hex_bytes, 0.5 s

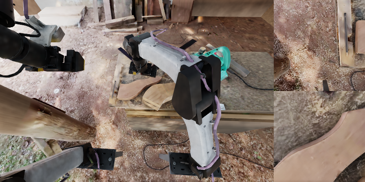R 28 440 384, 15 95 29, 96 -7 -27, 93. L -249 236 247, 4 88 48, 100 -2 -4, 94. Camera 545, -2 85 52, 100 3 0

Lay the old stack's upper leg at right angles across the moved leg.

7B995478397875439E013800800800800800800000
